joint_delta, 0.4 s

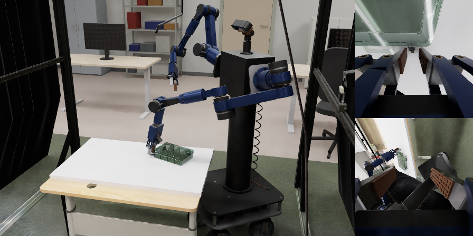R joints 107 52 129 19 70 -41, 232 -449 285, 24 70 -67, -54 -48 -70, 66. L joints 7 105 -20 80 -57 8, 514 -46 26, 15 -20 -97, 80 59 0, 23. Camera 980 1676 882, -32 -88 -34, -94 34 0

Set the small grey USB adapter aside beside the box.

R500500500500500500499 L504504509497503506501
